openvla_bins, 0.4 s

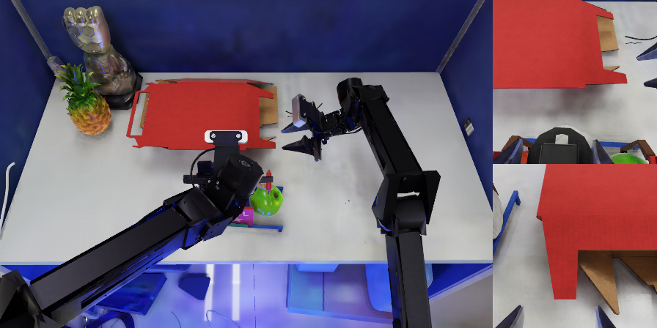R 101 -61 924, -87 26 43, 1 -85 53, 45. L -33 0 772, 4 -41 91, 100 2 -4, 45. Camera 846, 0 -52 -85

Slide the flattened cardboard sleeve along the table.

128 128 128 128 128 128 133 132 125 122 129 131 132 131
